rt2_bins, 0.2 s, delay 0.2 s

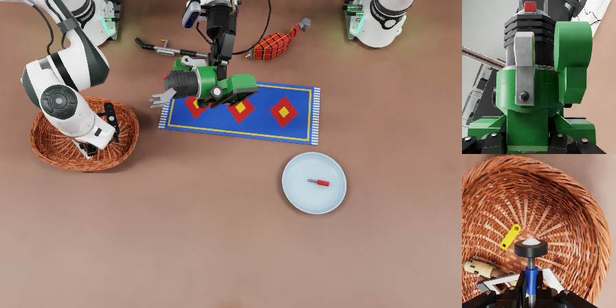R 470 -417 100, -14 -20 -97, 93 32 -20, 14. L 401 -22 336, 98 -4 -18, -19 -39 -90, 41. Camera 844 27 1039, -33 -2 -94, -2 100 -2

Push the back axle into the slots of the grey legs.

0 127 128 127 129 129 127 255 128 128 128 128 128 128 252
